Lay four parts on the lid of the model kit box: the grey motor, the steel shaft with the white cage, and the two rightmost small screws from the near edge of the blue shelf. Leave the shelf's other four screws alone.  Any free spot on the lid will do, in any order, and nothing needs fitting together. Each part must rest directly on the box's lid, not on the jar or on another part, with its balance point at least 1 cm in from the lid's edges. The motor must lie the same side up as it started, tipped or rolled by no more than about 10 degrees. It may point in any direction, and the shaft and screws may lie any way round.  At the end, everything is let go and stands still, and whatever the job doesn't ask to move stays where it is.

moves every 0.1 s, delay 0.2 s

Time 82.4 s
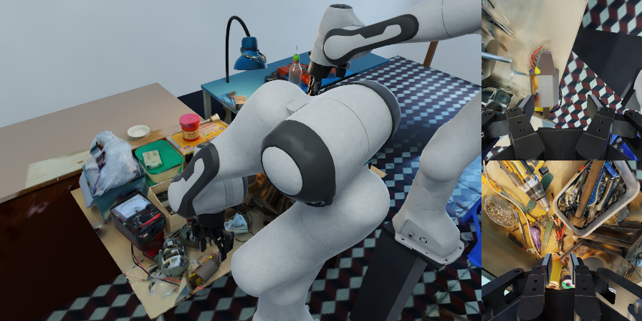C538 R558654533483598503484500401023e653565450 L479707407499597476580487442063e531566352

L484511507499503502500
L483511507499502502500
L484509508499502502500
L484507508500502502500
L484504509500503503500e484498516
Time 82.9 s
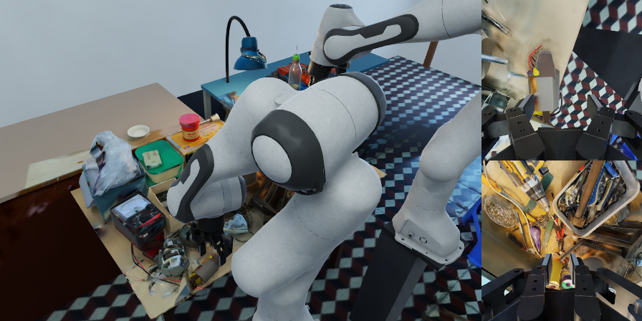C538 R558654533483598503484500401023e653565450 L478711406499597475580486442063e527565356

L483502510500503503500
L484501510500502503500
L486500512500502502500
L488500511499502502500
L491501508
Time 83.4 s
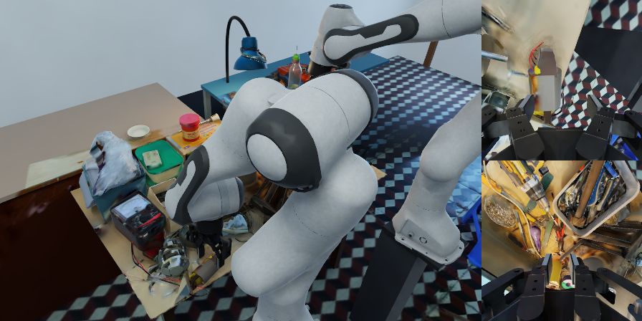C538 R558654533483598503484500401023e653565450 L477713406498597476580487442063e525565358

L495502505
L498502502
hold
hold
L501498498
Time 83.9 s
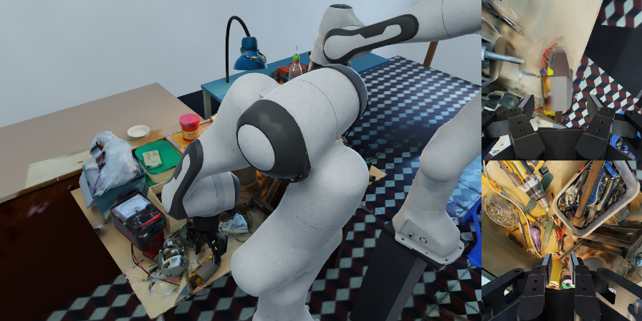C538 R558654533483598503484500401023e653565450 L474713409497597474579487440063e522564362

L501497499
L501497499
L501497499
L501497499
L501497499
L501497499
L501498499
L502498498
L502499497
L502500497
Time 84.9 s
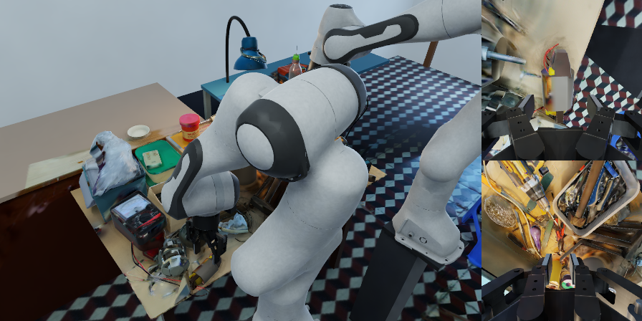C538 R558654533483598503484500401023e653565450 L474713409497597475579487441063e522564362

L502500497
L501501498
hold
hold
hold
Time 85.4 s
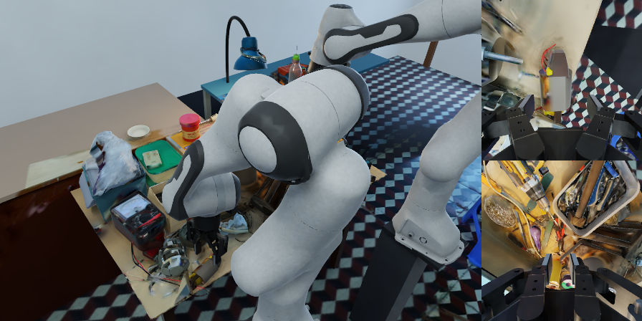C538 R558654533483598503484500401023e653565450 L474713409497597475579488440063e523564361

hold
L500506500
L501513500500501500500
L501521501
L501529502501501501500
L501527502
L501529502501500500500
L500527503501500501500
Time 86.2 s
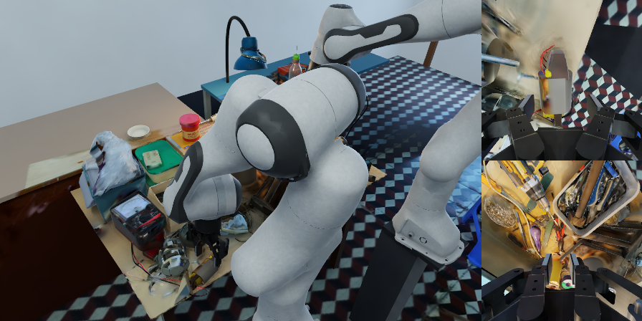C538 R558654533483598503484500401023e653565450 L475715408495597476579489439063e522564362

L499525504
L500521504
L501519504502500500500
L500517505502500501500
L500515505
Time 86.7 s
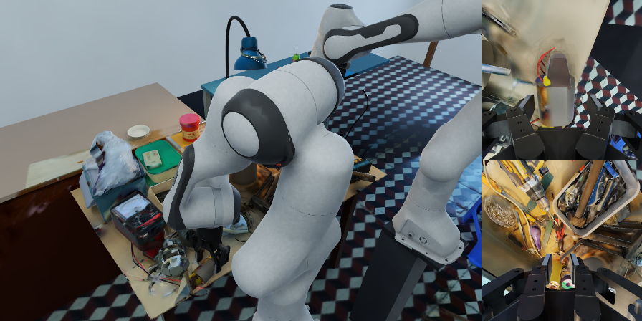C538 R558654533483598503484500401023e653565450 L475721408493597477579492439063e516565370

L501515504502499501500
L502515505
L502515505502500500500
L503515504502500500500
L503514504
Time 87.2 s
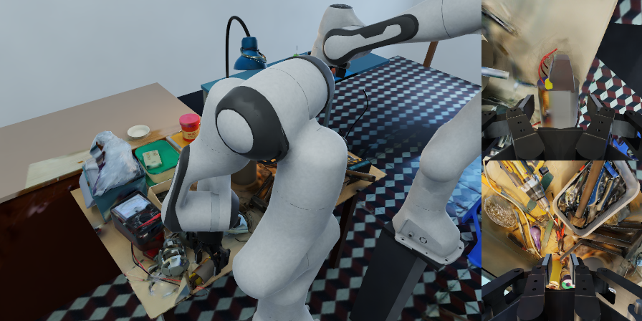C538 R558654533483598503484500401023e653565450 L474724408489597479579496439063e513565373

L503513504502499499500
L503512505
L502510505
L502510505
L502509505
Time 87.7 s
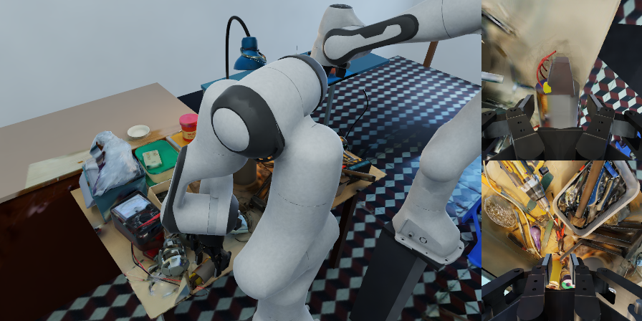C538 R558654533483598503484500401023e653565450 L474725408488597481579498439063e512566375

L502509505
L501508503
L500507503
L498505502
L497502502
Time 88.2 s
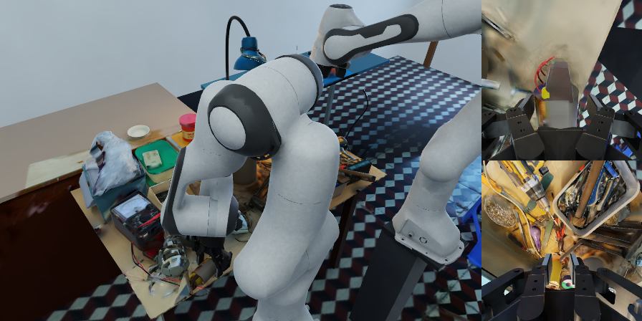C538 R558654533483598503484500401023e653565450 L475727408489598482579498439063e510566376

L497500502
L498498501
L500497500
L501497499
L501498499
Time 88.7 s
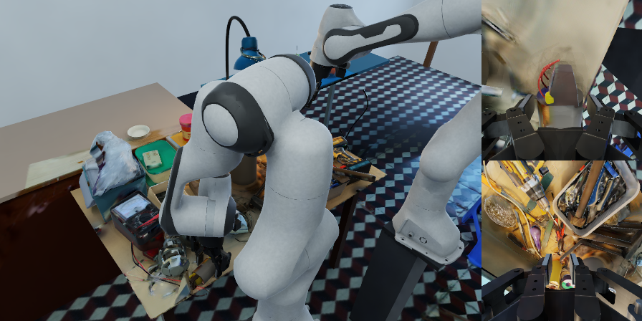C538 R558654533483598503484500401023e653565450 L475728409490598481579497439063e508567379

L501498499
L501498499
L501498499
L501498499
L501498499
L501498499
L501498499
L501498499
L501498499
L501498499
L501498498
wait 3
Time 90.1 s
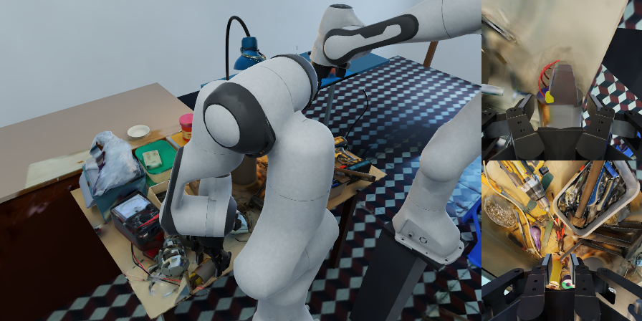C538 R558654533483598503484500401023e653565450 L475728409490598482579497439063e508567378

hold
hold
hold
hold
hold
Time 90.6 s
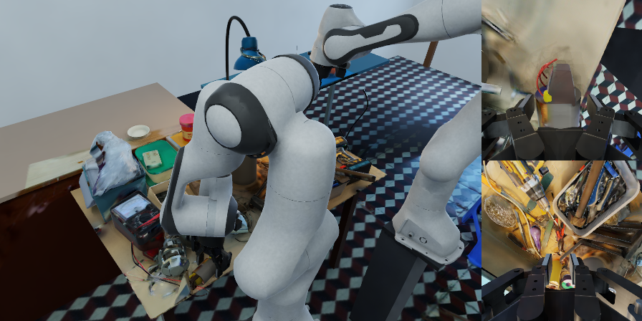C538 R558654533483598503484500401023e653565450 L475728409490598482579497439063e509567378

L499500501499500500460
L499500501499500499460
L499500501499500499460
L500501501499501499460
L500501502499501499460
L500501502499501499460
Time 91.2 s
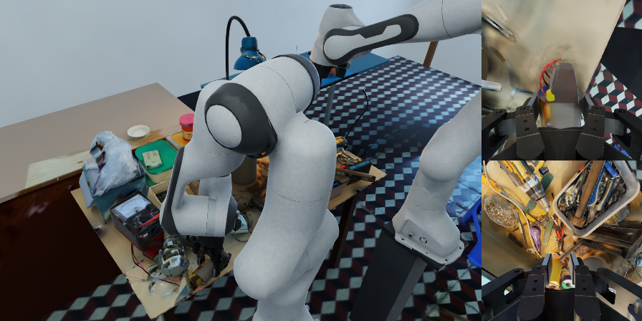C538 R558654533483598503484500401023e653565450 L475727409490598481580497440048e509566378

L500499502
L501496502498501498490
L501493502498501497490
L500489502497501497490
L499485502
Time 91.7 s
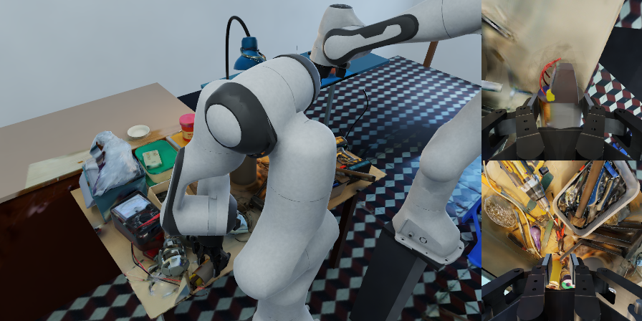C538 R558654533483598503484500401023e653565450 L475727408492598479579494440048e510566378

L497480503498501499490
L496472504499500499490
L496465504499500499490
L496455505
L496447505
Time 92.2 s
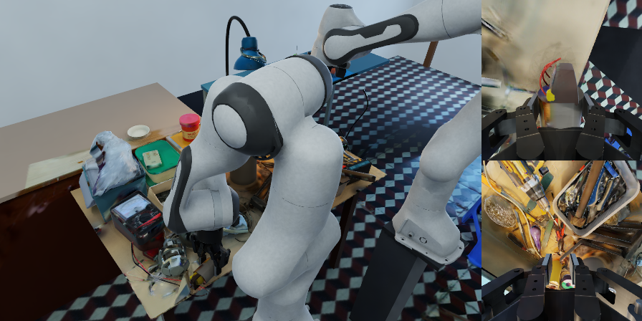C538 R558654533483598503484500401023e653565450 L476724408497597475579486440048e514565374

L496441505502501502490
L496437505504501503490
L498430508507500506490
L500425512509500509490
L501426524510506509490e536528421
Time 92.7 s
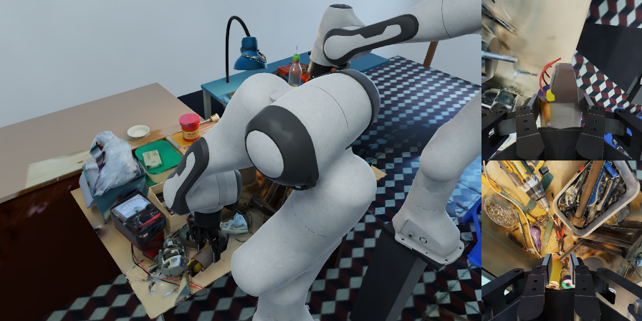C538 R558654533483598503484500401023e653565450 L476709408498596472578484440048e526565358

L500429535509513508490e519525438
L498436548507519505490
L495443557504522503490
L492450561502523501490
L489454563500523501490
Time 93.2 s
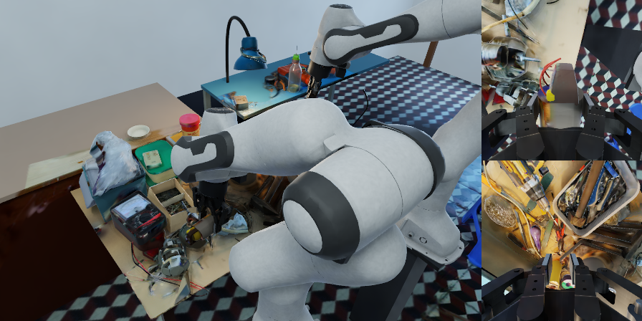C538 R558654533483598503484500401023e653565450 L477686416489598481573495431048e538573333

L488462556499520501490
L487469550498517501490
L488481534497510501490
L489489522497505501490
L490494512
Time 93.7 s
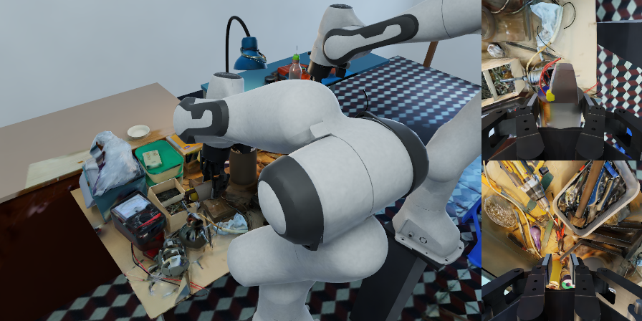C538 R558654533483598503484500401023e653565450 L477670435483598490549499413048e531571335

L491495508
L491494507
L491493507
L492494507
L493496505
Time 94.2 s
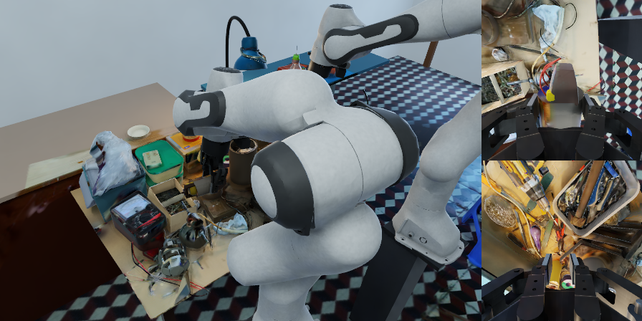C538 R558654533483598503484500401023e653565450 L476668439483598488545497411048e529569340

L495499503
L496501500
L498502498
L498501498
L498500498
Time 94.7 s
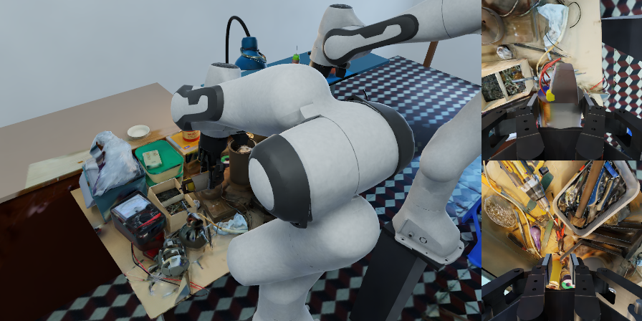C538 R558654533483598503484500401023e653565450 L475667441483598488546497411048e529568342

L498499498
L498499498
L499499498
hold
hold
hold
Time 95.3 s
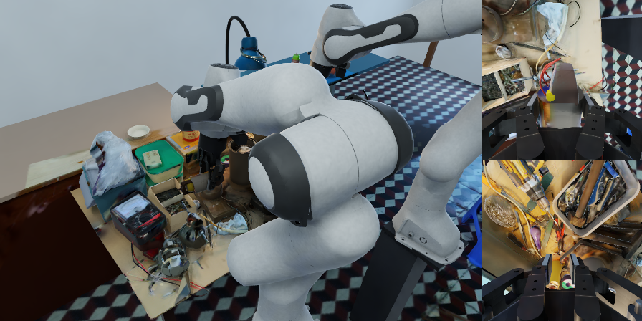C538 R558654533483598503484500401023e653565450 L474667440483598487546497411048e529568343

hold
L501499510501504500490
L502499522501508500490
L503499537501514500490
L504500550501517500490
L504502553500517500490
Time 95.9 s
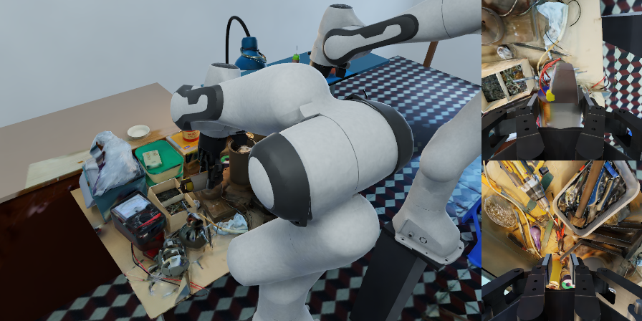C538 R558654533483598503484500401023e653565450 L474667442482598489542497409048e528568343

L503505557498518499490
L502506559498518499490
L502506559498518499490
L503506560499518499490
L504506561499519499490
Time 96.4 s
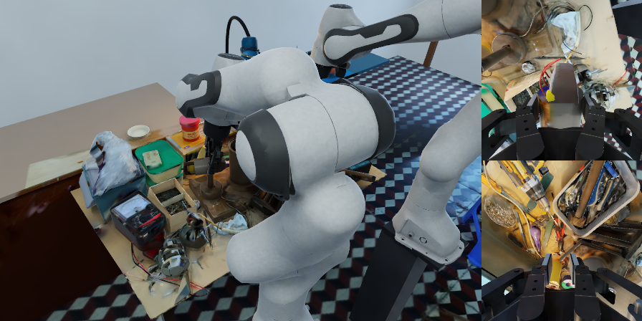C538 R558654533483598503484500401023e653565450 L475665455479598494523499403048e525566351

L504506559499518498490
L505505559499518498490
L505505560499518498490
L506506559500517497490
L507506560500518497490
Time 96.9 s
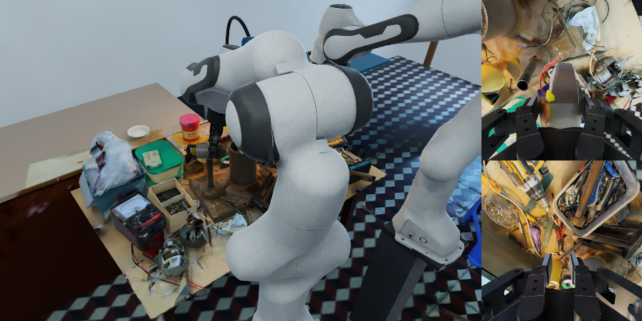C538 R558654533483598503484500401023e653565450 L475665475476597498497497400048e521564367

L507507561500518497490
L507507559500518497490
L507507560500518497490
L507507561500518497490
L507507560500517497490
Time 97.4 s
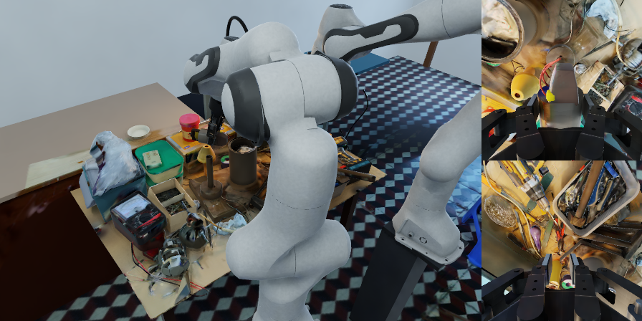C538 R558654533483598503484500401023e653565450 L476665492477597503474496404048e519566381

L507507561500517498490
L508507562501518498490
L508507561501518497490
L508508561501518497490
L507509562500518497490
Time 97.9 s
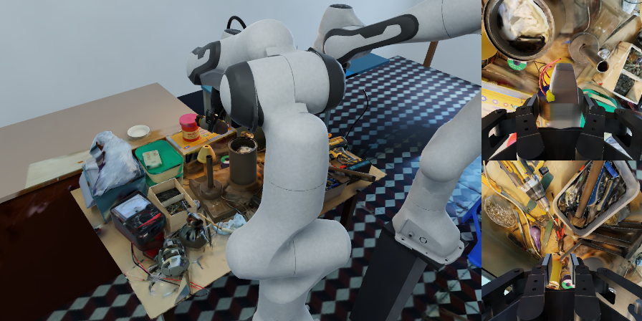C538 R558654533483598503484500401023e653565450 L476664510478597507452495412048e517570394

L506510559500517497490
L506517558500516497490
L505524556500516497490
L504529553500515497490
L503536551500513497490
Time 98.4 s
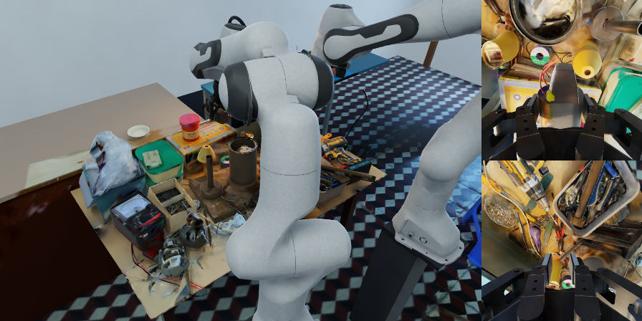C538 R558654533483598503484500401023e653565450 L478665528480597512433496426048e516576407

L502541549500512497490
L502544548501511497490
L502536539501508496490
L502538533502506496490
L502536528502505496490
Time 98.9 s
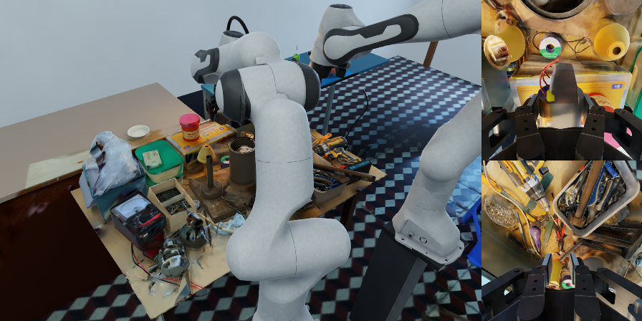C538 R558654533483598503484500401023e653565450 L477676541482597513422494438048e513585419

L503535525502504497490
L504529521502503497490
L505527518502502497490
L505524515502501497490
L504523513502500497490
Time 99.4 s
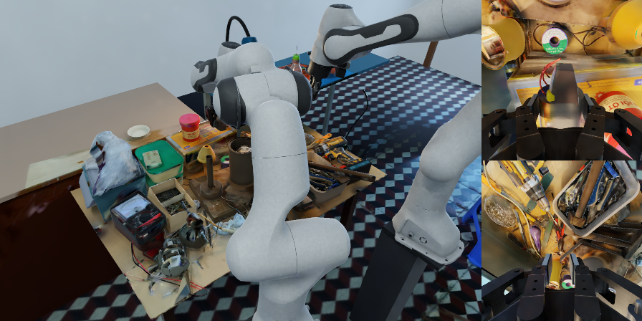C538 R558654533483598503484500401023e653565450 L476686547483598514418494443048e511592426

L504520511502500497490
L504519511502500497490
L504518510502500497490
L504517510502500497490
L504516510503500497490
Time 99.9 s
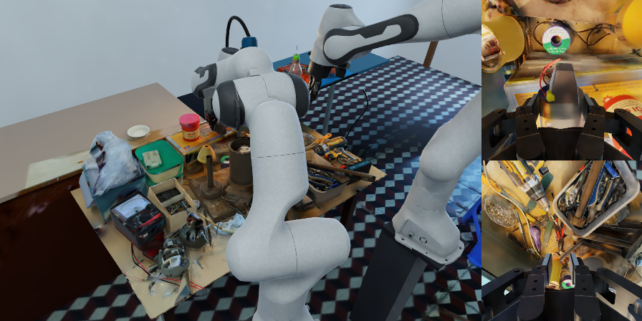C538 R558654533483598503484500401023e653565450 L476691549483598514418494443048e511595429

L504516510503500497490
L504515509502500497490
L505514508502500497490
L505512508502500497490
L505510508502500497490
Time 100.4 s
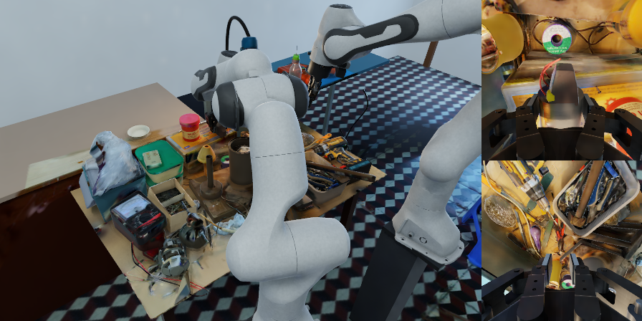C538 R558654533483598503484500401023e653565450 L476694549483598514418494443048e510596429

L505509508502500497490
L505509508502500497490
L505509507502500497490
L503507506
L501504504
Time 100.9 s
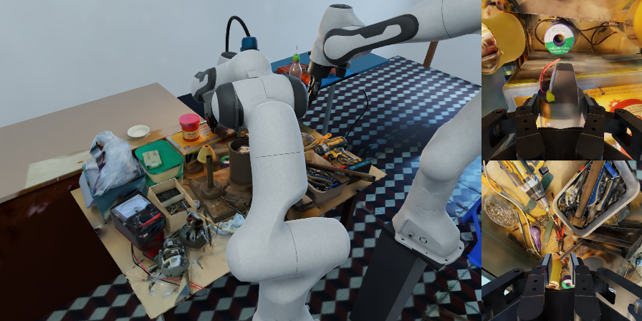C538 R558654533483598503484500401023e653565450 L476695550484598515418495443048e510597430

hold
hold
hold
L501499498
L501499498
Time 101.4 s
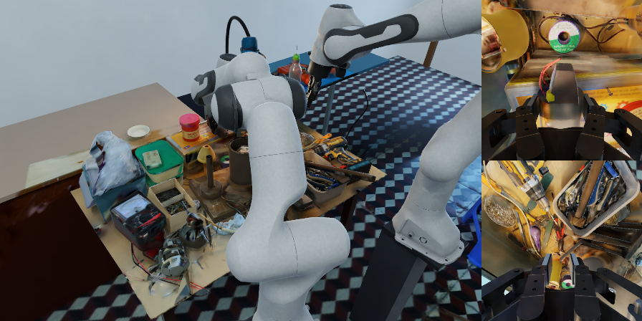C538 R558654533483598503484500401023e653565450 L477697552486598516418498443048e509598431

L501500498499500500515
L501500498499500500515
L500500498499500500515
L500500498499500500510
L501501495
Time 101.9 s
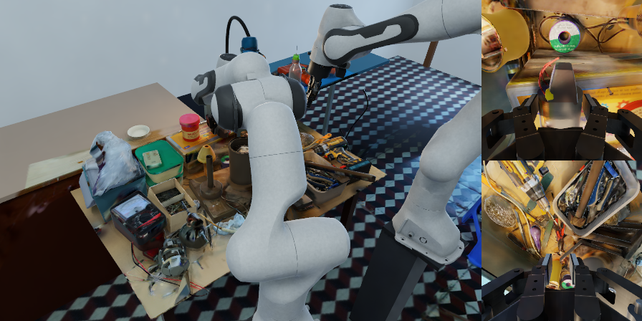C538 R558654533483598503484500401023e653565450 L477697552486598516418498443053e509598431

L502500493
L503494492
L504488491
L505479490
L506473488
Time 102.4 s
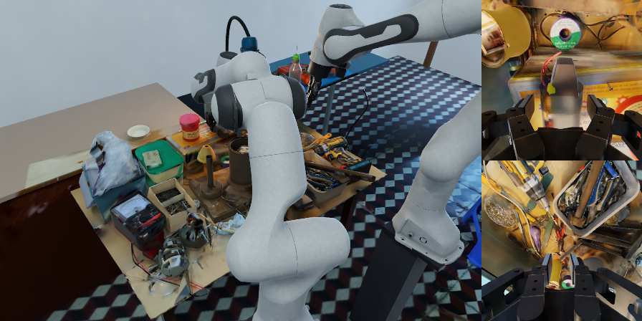C538 R558654533483598503484500401023e653565450 L477695553486598517418498443063e510598431

L506456482499500501500
L506442476500499501500
L500436465506499504514
L495435455511499507514
L492447450513499509512
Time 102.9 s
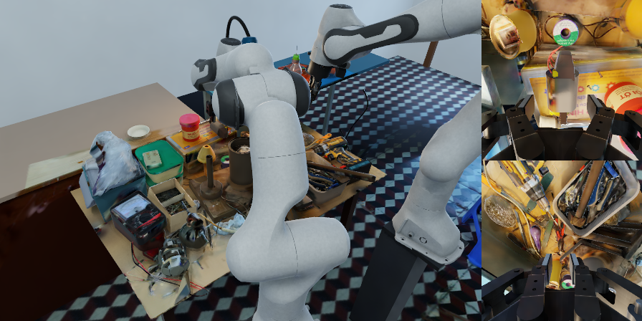C538 R558654533483598503484500401023e653565450 L478683552486597518418499443063e510593427

L490460448512498509500
L494481457508497506500
L498497469504497504500
L500507480501497502500
L500511489501498502500
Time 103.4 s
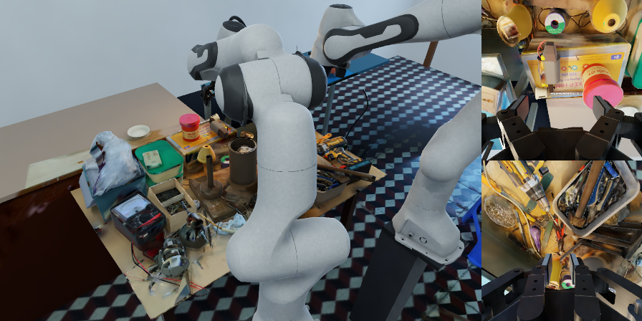C538 R558654533483598503484500401023e653565450 L475659542479592532417501444076e514577409

L499511493501498502500
L499509494501498502500
L499507494
L500503495
L500499497
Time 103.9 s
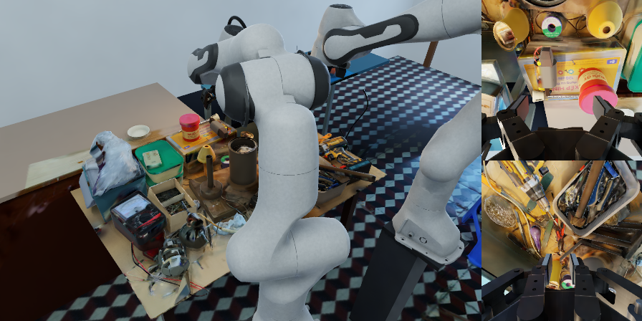C538 R558654533483598503484500401023e653565450 L476661538477592533418500443076e515575406

L500496498
L501496499
L501497499
hold
hold
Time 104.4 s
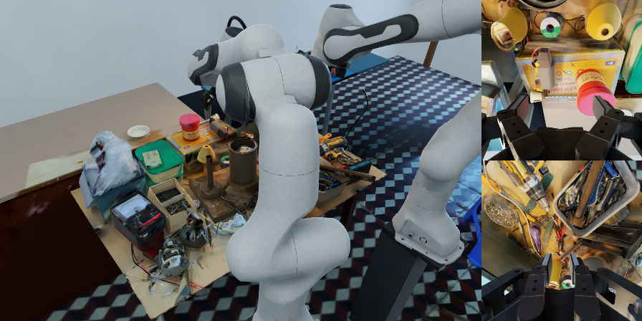C538 R558654533483598503484500401023e653565450 L475661537476591534418500442076e515575405

L500502500
hold
hold
hold
hold
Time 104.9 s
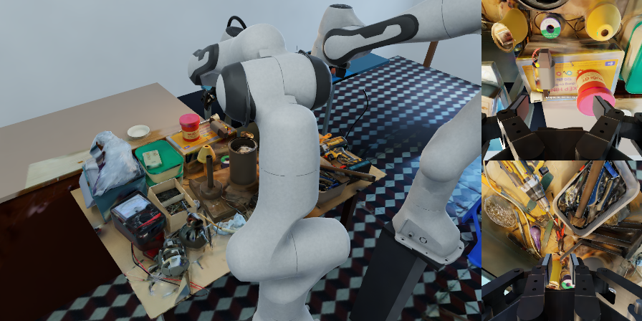C538 R558654533483598503484500401023e653565450 L476661537476591534418500442076e515575405

hold
hold
hold
hold
hold
